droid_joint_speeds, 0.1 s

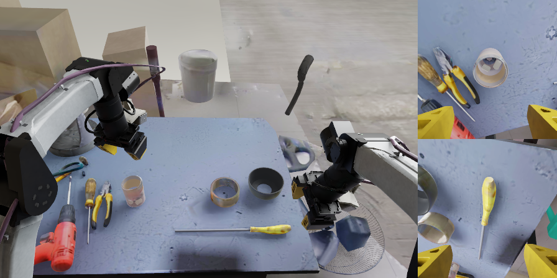R joints 5 92 72 -59 -17 82, 318 -235 136, 15 31 -94, -95 -22 -23, 60. L joints -14 123 128 -88 0 0, 417 208 189, 11 -2 -99, -23 -97 0, 60. Camera -118 -51 709, 76 6 -65, 8 -100 0

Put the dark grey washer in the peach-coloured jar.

[0.00, 0.00, 0.00, 0.00, 0.00, 0.00, 0.37, 0.00, 0.03, 0.07, -0.03, 0.00, 0.00, 0.36]
